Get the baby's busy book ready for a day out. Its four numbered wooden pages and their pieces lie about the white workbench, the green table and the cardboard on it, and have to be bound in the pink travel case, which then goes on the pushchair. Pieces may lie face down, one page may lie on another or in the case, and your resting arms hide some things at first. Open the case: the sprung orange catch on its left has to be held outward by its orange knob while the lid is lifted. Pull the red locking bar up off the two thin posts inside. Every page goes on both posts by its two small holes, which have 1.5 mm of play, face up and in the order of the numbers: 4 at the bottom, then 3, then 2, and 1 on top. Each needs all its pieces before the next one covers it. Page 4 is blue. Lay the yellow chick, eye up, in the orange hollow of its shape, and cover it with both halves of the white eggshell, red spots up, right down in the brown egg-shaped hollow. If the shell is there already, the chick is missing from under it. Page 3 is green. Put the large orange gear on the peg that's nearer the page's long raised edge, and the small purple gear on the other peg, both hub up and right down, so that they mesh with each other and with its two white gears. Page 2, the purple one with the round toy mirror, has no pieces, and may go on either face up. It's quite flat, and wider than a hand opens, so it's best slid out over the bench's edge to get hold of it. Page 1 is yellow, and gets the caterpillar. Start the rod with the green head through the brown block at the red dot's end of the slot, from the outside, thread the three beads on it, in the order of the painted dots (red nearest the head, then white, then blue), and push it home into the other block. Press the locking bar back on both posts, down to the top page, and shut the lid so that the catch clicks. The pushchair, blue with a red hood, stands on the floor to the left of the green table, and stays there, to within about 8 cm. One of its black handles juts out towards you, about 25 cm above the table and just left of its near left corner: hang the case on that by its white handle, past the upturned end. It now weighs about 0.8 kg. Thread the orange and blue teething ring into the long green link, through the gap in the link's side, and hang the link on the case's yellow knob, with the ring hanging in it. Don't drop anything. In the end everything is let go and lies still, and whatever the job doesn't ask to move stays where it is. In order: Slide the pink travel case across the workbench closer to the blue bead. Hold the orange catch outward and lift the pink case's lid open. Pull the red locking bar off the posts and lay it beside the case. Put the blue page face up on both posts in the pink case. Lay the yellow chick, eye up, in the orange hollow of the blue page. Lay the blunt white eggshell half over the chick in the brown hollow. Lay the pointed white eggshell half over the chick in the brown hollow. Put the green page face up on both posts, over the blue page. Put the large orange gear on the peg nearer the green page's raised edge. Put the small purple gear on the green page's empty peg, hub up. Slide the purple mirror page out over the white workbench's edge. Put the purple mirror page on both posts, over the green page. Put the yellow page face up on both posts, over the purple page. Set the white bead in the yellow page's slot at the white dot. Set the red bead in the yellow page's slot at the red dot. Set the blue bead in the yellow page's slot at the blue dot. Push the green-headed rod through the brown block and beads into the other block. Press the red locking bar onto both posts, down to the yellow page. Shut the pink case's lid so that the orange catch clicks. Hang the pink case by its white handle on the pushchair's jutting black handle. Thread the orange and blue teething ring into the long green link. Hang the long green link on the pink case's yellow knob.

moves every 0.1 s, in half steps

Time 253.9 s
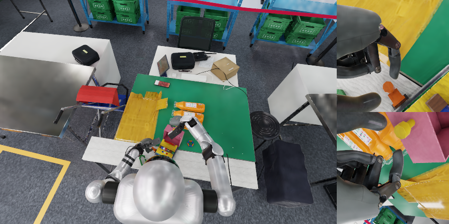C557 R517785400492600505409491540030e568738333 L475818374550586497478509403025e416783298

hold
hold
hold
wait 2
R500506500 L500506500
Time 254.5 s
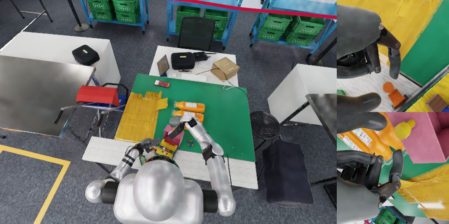C557 R517785400492600505409491541030e567738333 L475818374550586497478509403025e417783298

R498512500 L500512500
R496514500 L500514500
R496512498 L500512500
R498510498 L502510500e516502493
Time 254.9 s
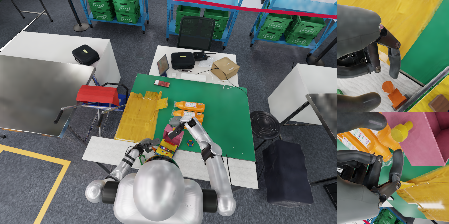C557 R517788400492600505409491541030e566739333 L474821375550587497478509403025e417783298

R498510500 L502510500e518502493
R496510500 L502510498
R496508498 L500510500
R496508498500498502493 L500508502500500500492
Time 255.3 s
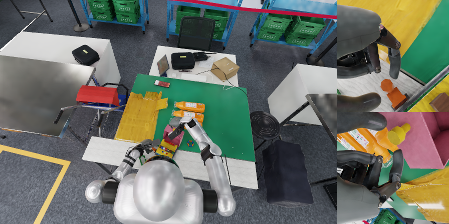C557 R517789400492600505409491541030e565739333 L474823374550586497478509403026e419783297

R498510500500498500493 L500508502500500500492
R498510498 L500506502
R496508498 L502508502
R498508500 L502508502e514500497
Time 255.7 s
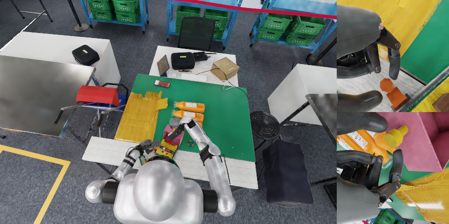C557 R517791400492600505409491540026e564739333 L474825374550586497479509403021e419783297

R498510498 L502508500e514500497
R496508498 L502506500
R498504498500500500488 L500504500500500500489
R498500500500500500488 L500500502500500500489
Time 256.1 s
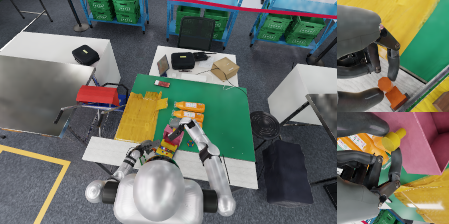C557 R517793400492600505409491540019e563740333 L474826374550586496478509403015e421783297

hold
hold
hold
R498500500500500500506 L500498502500500500506
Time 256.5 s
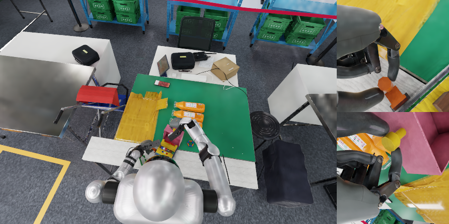C557 R517793400492600505409491541019e562740333 L474826374550586496478509403014e421783297

hold
hold
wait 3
R498498496 L500500502500500496500
R495494492 L498502502497500492500
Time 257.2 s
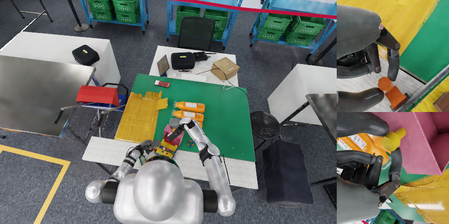C557 R517792400493600505409492541019e564740332 L474826374551586496478508403014e421783297

R493494482502500500500 L498502502495500490500
R488492477506500500500 L496502502495500490500
R484492467506498500500 L496502502495500490500
R481492461506498500500 L496502502495500488500
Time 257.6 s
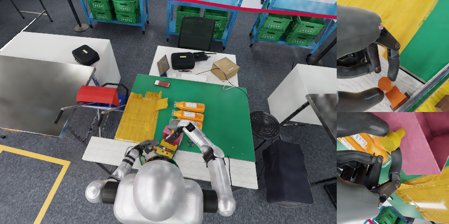C557 R514791395495600508409492540019e570744331 L474827375556582493479506402014e420783298

R479494455508500499500 L494504502493500488500
R476496452508500497500 L494504502493500486500
R474500448508498497500 L494504502493500484500
R472502446508498497500 L492506503493500484500
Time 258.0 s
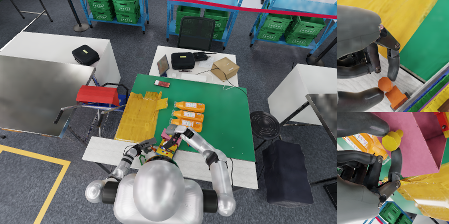C557 R509791385499599516409493540019e576751326 L473828375565575488479503402014e420782299

R470508442510498497500 L492506505493500484500
R465512438510498497500 L492506505491500483500
R465520436510498497500 L494504504493500488500
R465524438510496497500 L496504502495500492500
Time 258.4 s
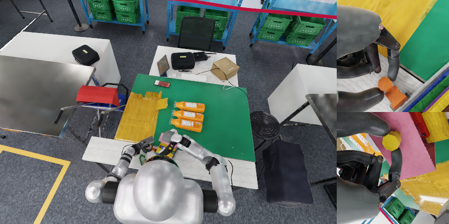C557 R504793375503597523409493540019e576757322 L472828376572568485479500402014e419782302

R465532436510496495500
R465538436510498495500
R465546438510498495500
R468550440510498495500
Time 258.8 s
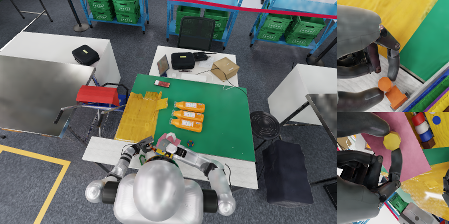C557 R498802363508594533408494539019e573765315 L472829376573566484479500402014e419781302

R470556448510498497500
R472560452510498497500e474542452
R477562460510498495500e473538454 L500500498502500504500
R479564463506498496500 L502498498505500508500
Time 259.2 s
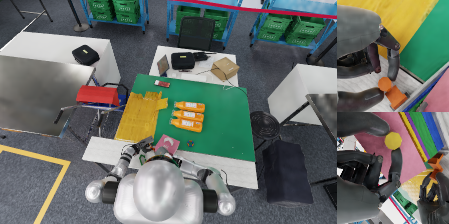C557 R494813355511591541408494538019e570772307 L472828376573567485479500402014e419781302

R486554473506500496500 L506494496509500515500
R488544479506500498500 L508492493512500523500
R491538485506498498500 L510492493514500527500
R493532486504498498500 L512492493514500529500
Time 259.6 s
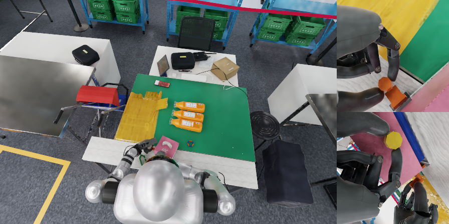C557 R492822352513588545407495537019e566774303 L473827375562578491479505402014e419782299

R495524490502500498500 L510494493512500525514
R495522490502500498500 L510494493509500519514
R499524490 L513494491507502508507
R499520492500500498500 L504498498
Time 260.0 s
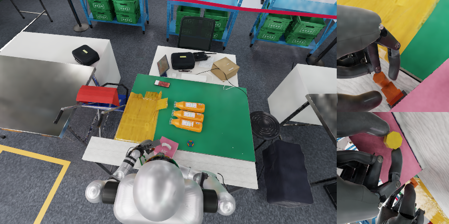C557 R491827351514587548407495537018e565775302 L475826375551586496478509403021e421783297

R499518492502500500500
R500516494
R501516492
R505516492
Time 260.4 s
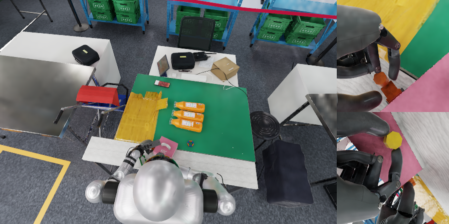C557 R490827351513586550407493537018e564775302 L475826375551586497478509403021e421783297

R507516489
R507516489
R507514489
R507514489
R507516489
R507516489
R507514489
R507514489
R507516489496500496517 L494478502
R507516489496500496517 L490456505
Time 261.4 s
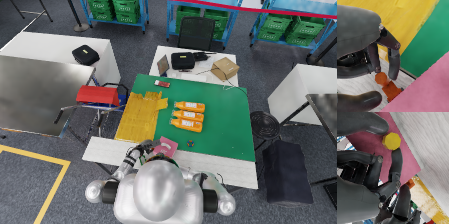C557 R490828351514586549407493537024e564775301 L475823374551586496478509403021e420783297

R507512491498500496509 L485446509
R504504498 L484448507
R502482496 L488470505
R500462494 L494492504e514500495
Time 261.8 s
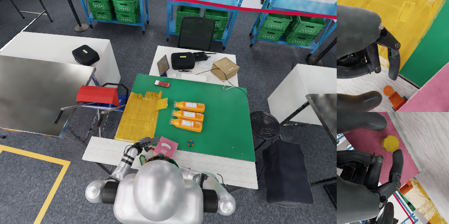C557 R491827349515586548407496537028e564776301 L473815376550586497478509403021e420783296

R496448496 L496500502e520502495
R498446498
R498466502
R498488504
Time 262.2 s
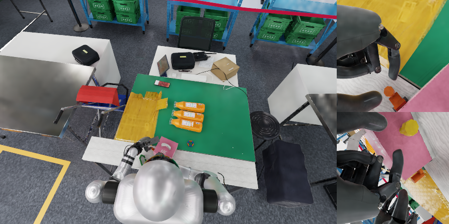C557 R490819348515586548407495537028e566775302 L473815376551586497478509403021e422783296

hold
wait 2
R526480504498502502500 L526476494506506498505
R551462506496504506500 L553450488514512495505
R586456504491514517500 L585440480520520493507
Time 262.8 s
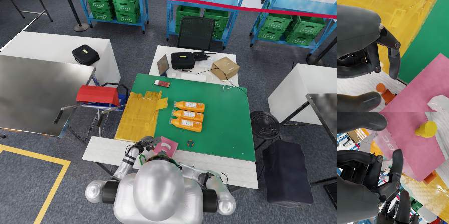C557 R497813349512588546409491540028e574775301 L479808374552585500473516405025e424783296

R608458496484524525500 L599442477524522492506
R622464493482526527500 L605440478525524490508
R622464491482526529500 L605440478525524488506
R622466491482526529500 L561464488514514493500
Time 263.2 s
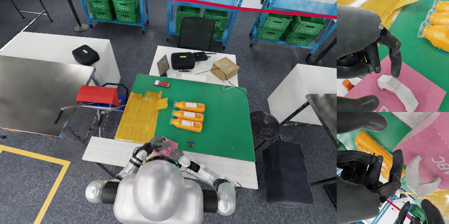C557 R520803348498594533421478558029e593774290 L498797370558581505460534415031e429782297

R622468489482526529500 L520490495
R622472489480528530500e576478420
R624476489480528530500e568470421
R621482487480526530500
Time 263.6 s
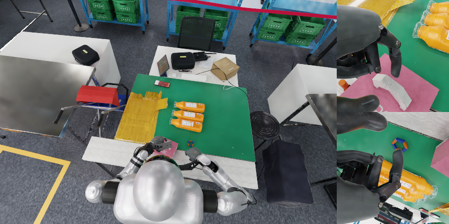C557 R544796347480596522441471575029e609768275 L500797370558581505459534415031e429782297

R623486487480526528500
R626490489480528530500
R626494489480528530500
R625496487478528528500 Le490500507
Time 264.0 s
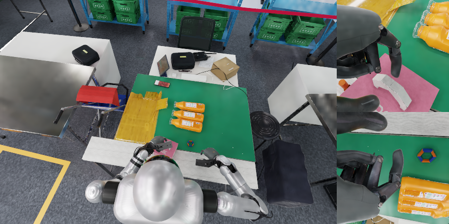C557 R569792346461591514464471589029e620758263 L500796370558581505460534415031e429782297

R625496487478528530500 Le489500509
R576500492487516515500
R524506494
hold
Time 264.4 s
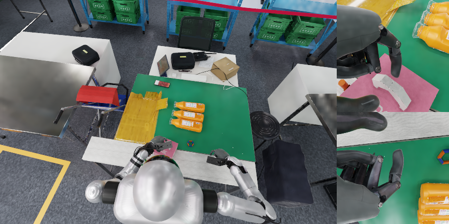C557 R582792345454588512476475594029e625752259 L500796370558581505459534415031e428782298

hold
hold
hold
hold
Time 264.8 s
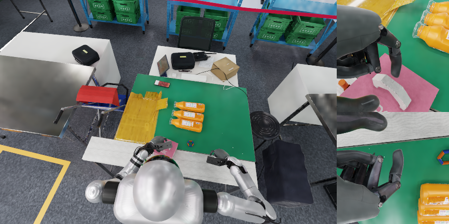C557 R581792345454588512476475594029e625752259 L500797370558581505459534415031e428782298

hold
L507518510500498500496
L509534519
L511532517
L509514509
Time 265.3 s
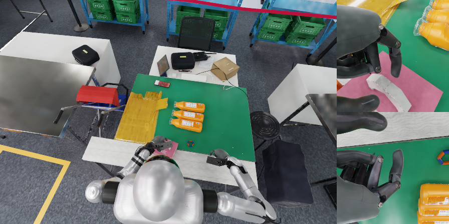C557 R581792345454588512476475594029e625752259 L501802373558581505460534415031e429781300

L506512502
L506516500e491498511
L504514500e487498513
L498510502502502504489
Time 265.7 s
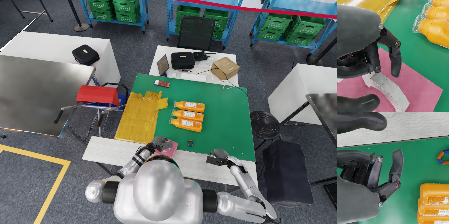C557 R581792345454588512476475594029e625752259 L502805373558581505460534415027e428781302

L498506500502500502489
L500502500500500500489
L500502498498500500492
L500500498500500500487
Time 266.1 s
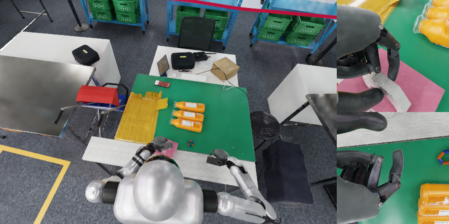C557 R581792345454588512476475594029e625752259 L501806373558582506460534415015e427781302

L500500500500500500487
L500500500500500500487
Le492498507
Le492498507
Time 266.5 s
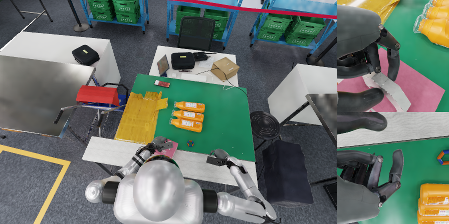C557 R581792345454588512476475594029e625752259 L501806373558582506460534415015e427781303

hold
L500486500
L500472500
L502474502
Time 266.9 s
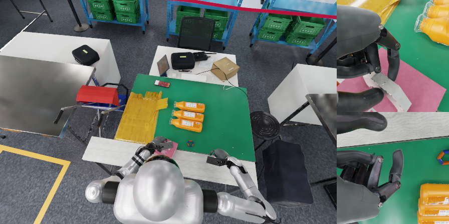C557 R581792345454588512476475594029e625752259 L501804372556583504459532415015e427781303

L504480504
L504486504
L504486504
L504486504
L504486504
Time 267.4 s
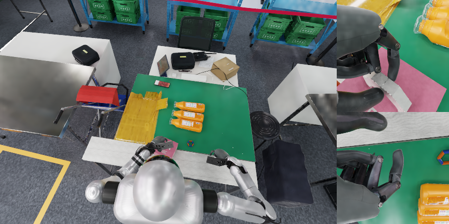C557 R581792345454588512476475594029e625752259 L501803372557582505459533415015e427781303

L502490504
L502494502
L502496502
hold
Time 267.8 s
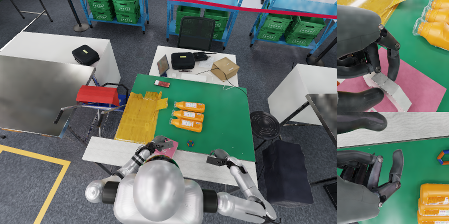C557 R581792345454588512476475594029e625752259 L501802373557582505460534415015e426781303

hold
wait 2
L484482495
L467464492
L435468489500496500490
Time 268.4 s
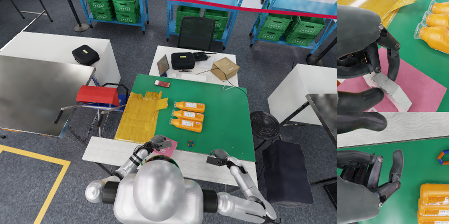C557 R581792345454588512476475594029e625752259 L497797372558581506460534415015e423781302

L409478485498494500490
L396486481498492502490
L398484481500492502490e448508452
L400484479498494502490e454504451
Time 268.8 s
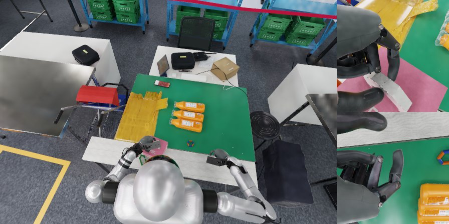C557 R581792345454588512476475594029e625752259 L478792368557582508463534413014e411783294

L400482481498494500490
L400482481498494502490
L398484481500492504490
L398484479500492502490e453490455
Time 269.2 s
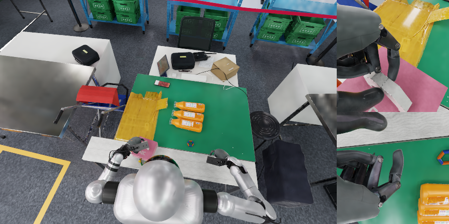C557 R581792345454588512476475594029e625752259 L460788365557581510467534412014e401782287

L398484479498494502490e457488457
L400480479498494502490
L398480479498494502490
L398482481498494502490
